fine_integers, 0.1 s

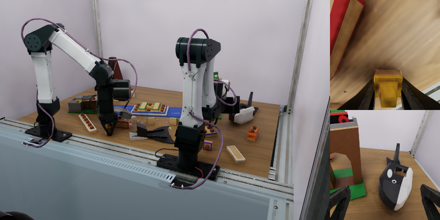R 369 -342 112, 98 -11 -16, -9 -99 14, 89. L 97 73 15, 1 -1 -100, -68 -73 0, 31. Camera -722 -550 503, 85 38 -37, 41 -91 0
36942,-34246,11175,22752,379,19203,8940,9721,7254,1477,29208,-11436,279,3094

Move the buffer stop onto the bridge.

36943,-34245,11179,22741,376,19217,8940,9716,7342,3299,29239,-11357,177,1828
